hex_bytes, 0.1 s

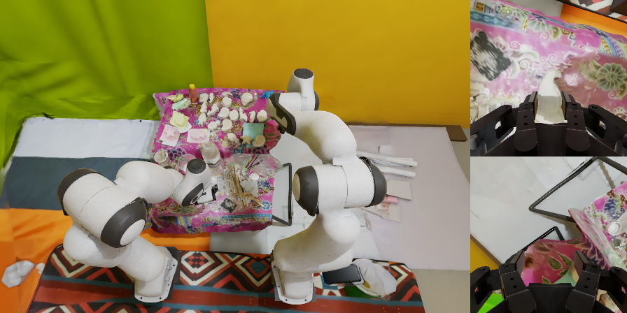R 246 983 695, 1 100 0, -67 1 -74, 62. L -138 1168 422, 0 100 1, -97 0 -25, 30. Camera 1231, 0 88 48, 100 0 0

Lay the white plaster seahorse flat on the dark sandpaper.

8008008008008008004468887157F38017FE75AFFD
